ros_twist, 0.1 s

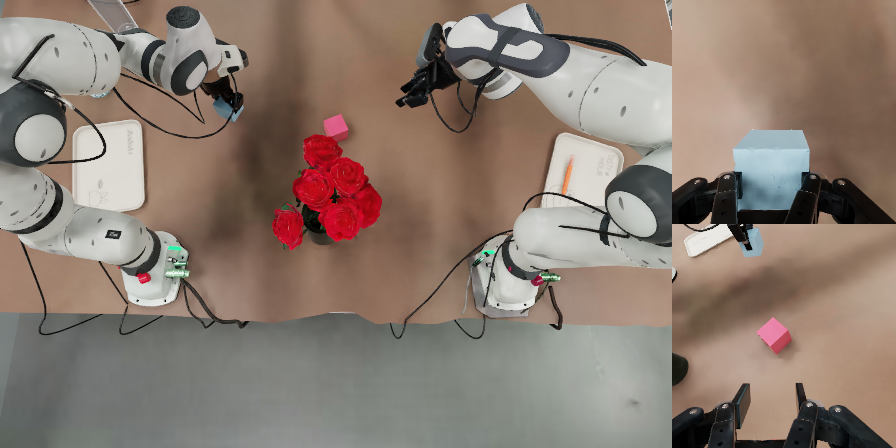R 407 -190 230, 2 60 -80, 93 -30 -20, 49. L 447 322 107, 0 1 -100, -44 -90 -1, 52. Camera -158 -11 1122, 23 0 -97, 1 -100 0

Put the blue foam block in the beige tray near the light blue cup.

right_twist: {linear: {x: 0.019, y: 0.058, z: 0.010}, angular: {x: 0.03, y: -0.06, z: 0.11}}
right_gripper: {position: 0.050}
left_twist: {linear: {x: -0.043, y: 0.122, z: 0.002}, angular: {x: 0.00, y: 0.00, z: 0.00}}
left_gripper: {position: 0.011}
